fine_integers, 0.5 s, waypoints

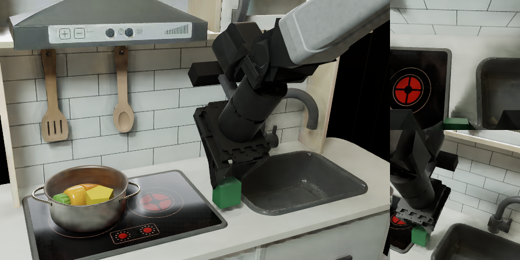R 401 37 51, 58 3 -81, 4 -100 -1, 34. Camera -120 342 384, 83 -40 -38, -42 -91 4
40082,3709,5051,-29660,-602,-9574,3370

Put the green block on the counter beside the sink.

40277,3369,3971,-29801,-88,-9775,0
